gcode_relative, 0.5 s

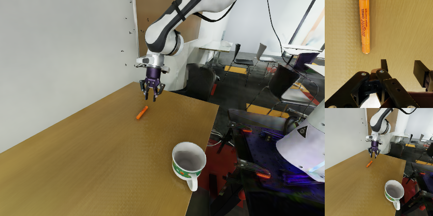R 632 -143 123, 3 33 -94, -100 9 0, 40. Camera 422 396 480, 20 -78 -59, -96 -27 3

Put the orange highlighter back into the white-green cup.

G91 G1 X19.1 Y-17.4 Z-8.9 A1.1 B-0.1 C-0.2 S40.0
